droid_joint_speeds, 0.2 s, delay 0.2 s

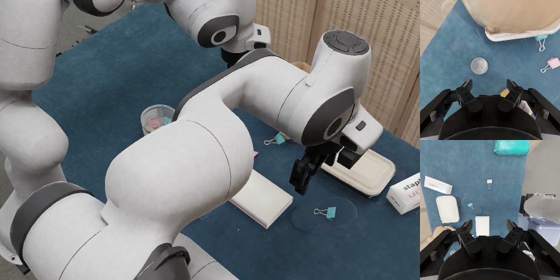R joints 1 -40 1 -153 0 112 45, 330 -244 304, -2 -2 -100, -100 -3 2, 85. L joints 1 26 -8 -120 8 145 -12, 583 185 67, 1 1 -100, -71 -70 -2, 85. Camera -255 -526 1178, 45 43 -78, 69 -72 0

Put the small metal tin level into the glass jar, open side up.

[0.00, 0.00, 0.00, 0.00, 0.00, 0.00, 0.00, 0.00, 0.07, 0.11, -0.06, 0.14, 0.06, -0.05, 0.40, 0.06]
